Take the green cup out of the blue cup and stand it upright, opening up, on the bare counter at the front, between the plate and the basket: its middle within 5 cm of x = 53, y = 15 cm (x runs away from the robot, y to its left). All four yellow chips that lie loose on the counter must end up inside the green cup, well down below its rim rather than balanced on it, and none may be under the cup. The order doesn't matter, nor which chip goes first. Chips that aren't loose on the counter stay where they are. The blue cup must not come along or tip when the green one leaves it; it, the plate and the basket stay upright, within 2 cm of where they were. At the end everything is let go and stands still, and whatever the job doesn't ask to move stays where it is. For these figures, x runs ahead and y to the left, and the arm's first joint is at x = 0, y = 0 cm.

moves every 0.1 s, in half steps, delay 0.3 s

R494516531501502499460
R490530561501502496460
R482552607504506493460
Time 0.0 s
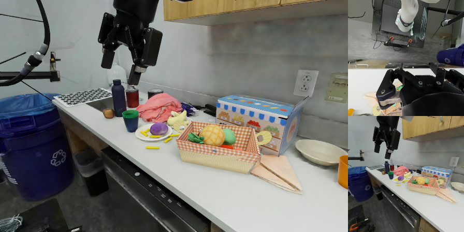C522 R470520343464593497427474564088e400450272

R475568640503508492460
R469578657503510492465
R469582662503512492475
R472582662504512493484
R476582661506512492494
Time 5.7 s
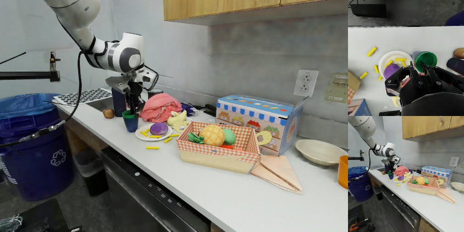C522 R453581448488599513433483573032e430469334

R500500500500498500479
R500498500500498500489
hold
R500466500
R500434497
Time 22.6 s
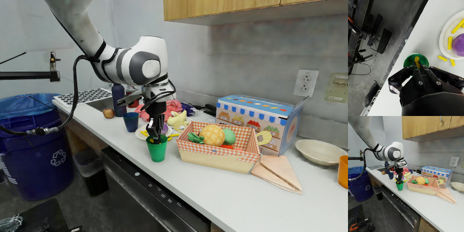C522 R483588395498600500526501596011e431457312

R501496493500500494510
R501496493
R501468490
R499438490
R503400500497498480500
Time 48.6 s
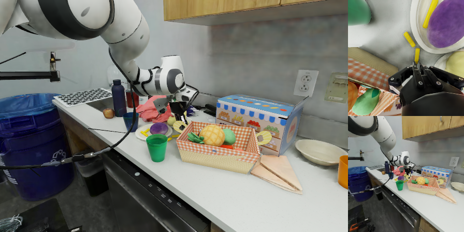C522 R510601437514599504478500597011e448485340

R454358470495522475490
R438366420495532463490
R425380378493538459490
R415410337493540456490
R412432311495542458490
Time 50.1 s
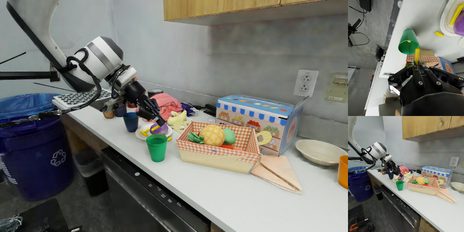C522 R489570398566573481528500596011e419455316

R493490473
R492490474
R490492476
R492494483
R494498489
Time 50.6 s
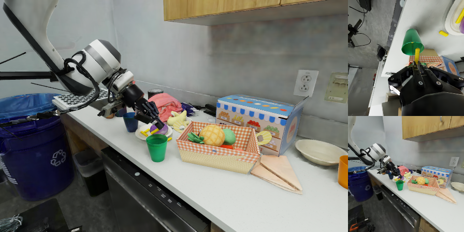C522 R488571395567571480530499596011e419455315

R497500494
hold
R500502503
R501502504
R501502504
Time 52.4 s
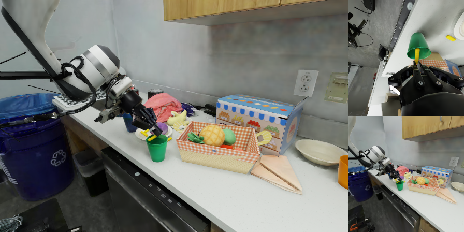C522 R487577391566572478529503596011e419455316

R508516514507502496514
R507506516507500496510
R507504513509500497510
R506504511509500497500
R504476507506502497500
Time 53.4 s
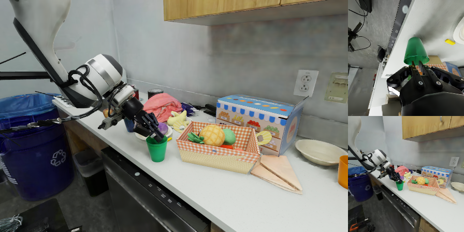C522 R488581394566572479530499595021e420458320

R515492640526546555540
R516550650526546558540
R515602626522542554540
R512630598519538551532
R505622565517530543523
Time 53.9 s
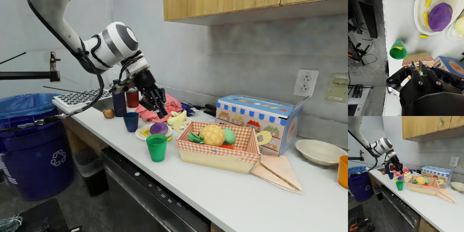C522 R490567411542589482554491583027e423459321

R500598542515522535514
R491554528511512526506
R484520521508504517500
R480498520506500511500
R477492517504498510500
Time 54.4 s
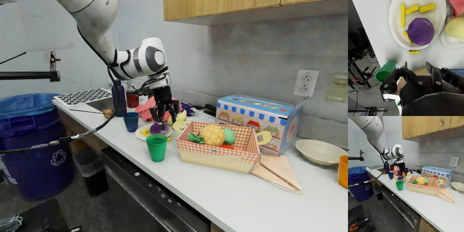C522 R494587424516598487574497567064e434472336

R477494514503498511500
R477496508503498511500
R484496504501498510500
R490498499500498506500
R496498496
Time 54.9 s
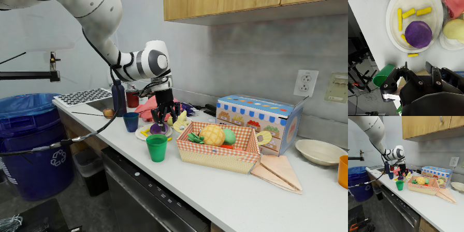C522 R494589426513599489575498566064e435474337

R497498494
R497498497
R497498497
hold
hold
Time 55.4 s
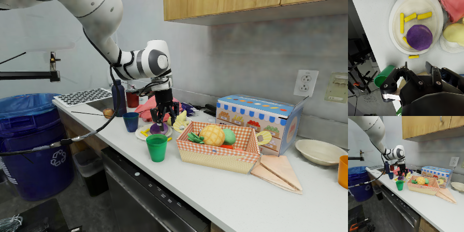C522 R492589426509599490574500567064e436474337

hold
R500520497
R501538496
R501546496
R504554496
R507554499
R508550500
R508540500
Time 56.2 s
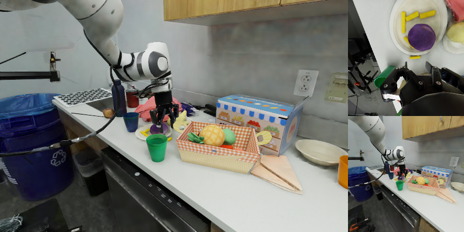C522 R492591425509599488574501567064e436474338

R507532501
R507530501
R507528501
R508530500
R508532500
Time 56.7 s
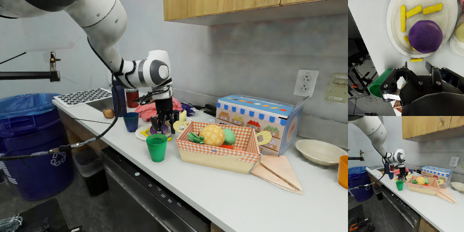C522 R492598425508599488574502567064e437477340

R508528500
R508522500
R507516501
R507514501
R506510500
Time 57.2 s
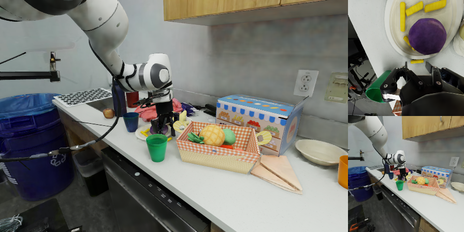C522 R492601425508599488574502567064e438478340

R504508499
R503504500
hold
hold
hold
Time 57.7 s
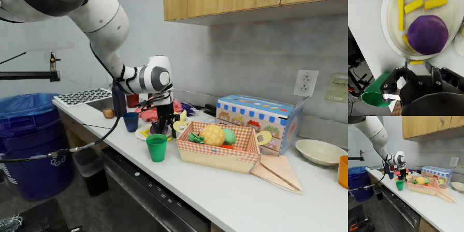C522 R493603425509599490574500567064e438478341

hold
hold
hold
hold
hold
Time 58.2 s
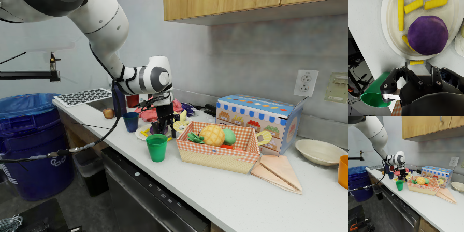C522 R493603425509599490574500567064e438478341

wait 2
R497498503
R494498506
R496498504500502500460
R499498504500502500460
R500498503500500500460
R501500501499500501460
R501500501499500501460
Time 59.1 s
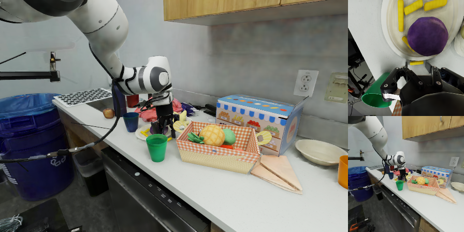C522 R493603425509599490575500567057e438478341

R503500500499500501460
R525490509499486501460
R549480516497474500490
R548482514497474500490
R556486515497468500490
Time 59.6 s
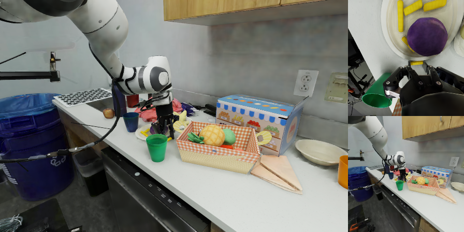C522 R493602425510599490575499567044e438479341

R556494515496466501490
R554500515496466501490
R547502516496470501490
R537508514497474503490
R528512512497476503490
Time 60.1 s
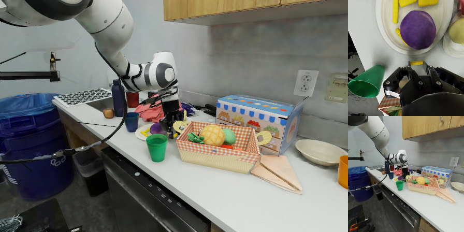C522 R501599428512599492564498576044e440480341

R523514509497478503490
R520516509497480503490
R520514509497482503490
R521514510497482503490
R520512509499484501490
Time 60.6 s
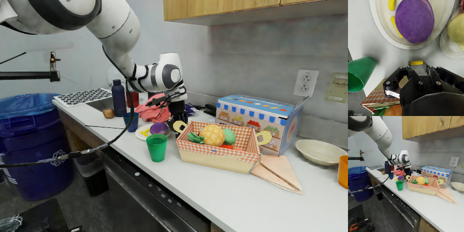C522 R507600430513599493555499583044e443484342

R514508506499488501490
R510506504499490501490
R506502503499492501490
R506502503499492501490
R504502501499492501490
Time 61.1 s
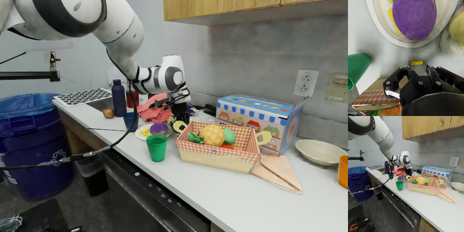C522 R509602431513599493551499586044e444486343

R504502501499494501490
hold
hold
hold
hold
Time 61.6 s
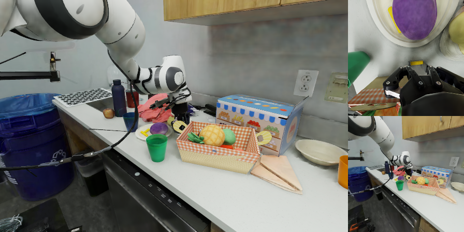C522 R510602432513599494548499588044e445487343

hold
hold
hold
hold
R500500497500500500514
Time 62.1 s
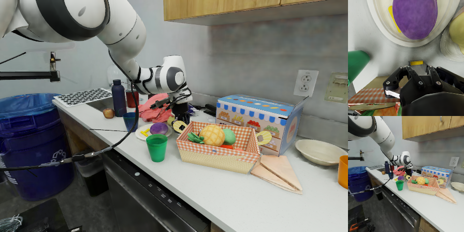C522 R510602432512599493547500588044e446487343

R499498499500500500514
R499498499500500500514
R499498499500500500509
hold
R499496499
R484484507499496501500
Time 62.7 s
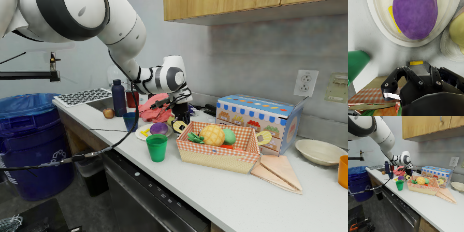C522 R510602432512599493547500588058e445487343

R467470515499490501500
R462464521496468504500
R460460520494450506500
R466460517493434507500
R474462514491428508500
R480464514491424508474
R484464515491422508474
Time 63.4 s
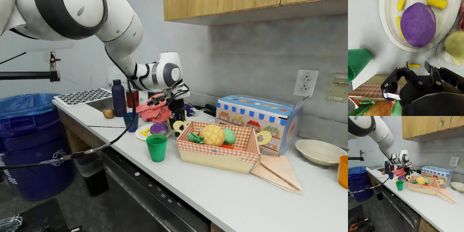C522 R505599435511599493532503595058e444486343

R490464518491422508476
R494464520491420508485
R504464521491420508495
R513466521491422508500
R524476516493422510500
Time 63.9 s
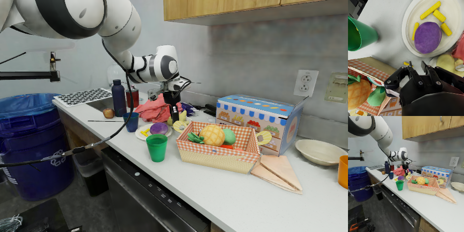C522 R501593439510599493483509598034e445485342

R532486510493424510500
R537500500491424511500
R538508493491422511500
R533512490493428510500
R526512489494434508500
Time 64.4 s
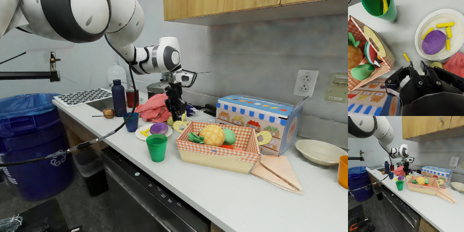C522 R503586440508599491438512577032e447486342

R517510492496448507500
R511508494496458504500
R503506500499474501500
R501506504500484500500
R497506506501492501500
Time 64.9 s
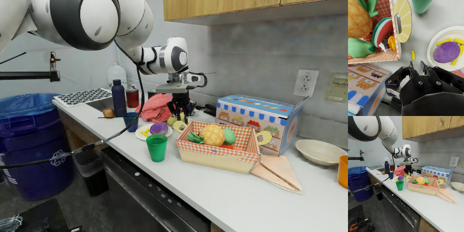C522 R509587436507599489411511545032e451488340

R497506506
R499506504
R499506504
R499506504
R501504504
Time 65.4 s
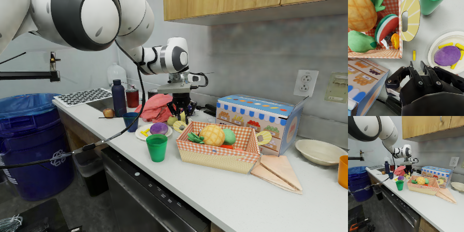C522 R509587436507599489408510537032e452488340

R501502504
R501500504
R501500504
R501500504
hold
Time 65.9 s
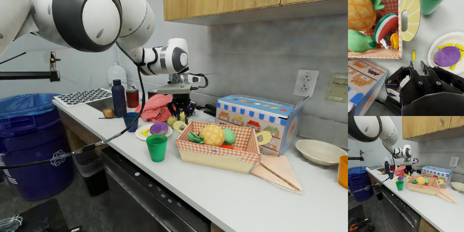C522 R509588436506599489407510537032e452489340

hold
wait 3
R501522496499498499500
R503540494499496499500
R503548492
R501550490500496500500
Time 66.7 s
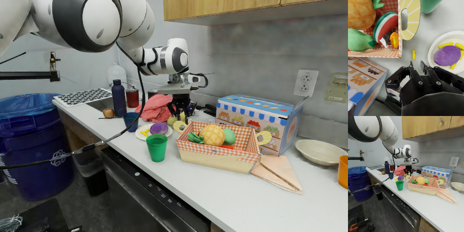C522 R509588437506599490407510536032e452489340

R503544489
R503534489
R503522489
R503516489
R503516489
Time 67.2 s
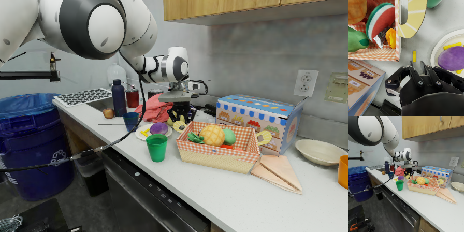C522 R510596437507599490407510535032e454492341

R503516489
R503520489
R504520490
R504516490
R504508490
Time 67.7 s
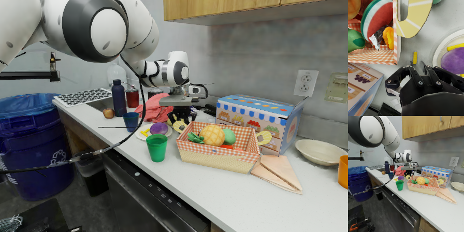C522 R510600436506599491407509535032e454493341

R503504492
R503500492
R503500492
R503500492
R501498493
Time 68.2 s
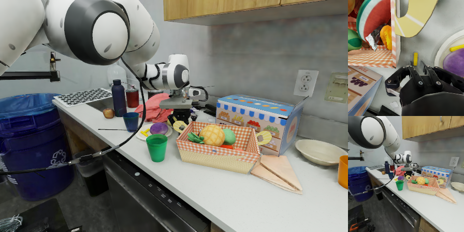C522 R510602436506599491407509534032e455494341

R499498493
R497496497
R496496496
R496496496
R496496496
R497496497
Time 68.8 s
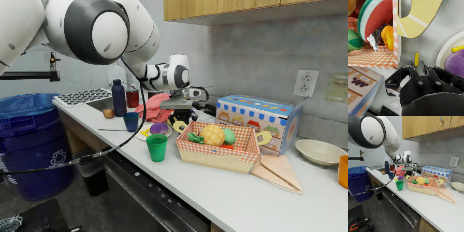C522 R511602436507599490407510534032e455494341

R497496497
hold
hold
hold
hold
